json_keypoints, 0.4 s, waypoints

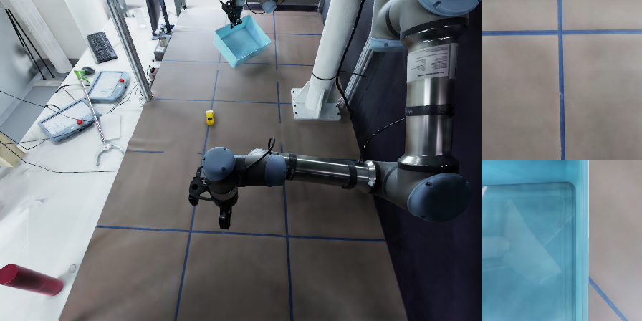R 510 -532 187, 26 -24 -93, 68 -64 36, 5. L 441 801 235, -4 -4 -100, -5 -100 5, 87. Camera 388 1143 1012, 2 -58 -81, -100 -4 0
{"right": {"points": [478.7, -502.4, 299.2, 501.8, -523.6, 182.7, 518.6, -539.4, 191.5]}, "left": {"points": [445.2, 806.3, 354.6, 438.2, 747.4, 237.2, 443.2, 854.6, 232.3]}}

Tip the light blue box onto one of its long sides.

{"right": {"points": [451.9, -514.9, 310.8, 482.2, -547.8, 199.0, 494.5, -561.2, 208.1]}}
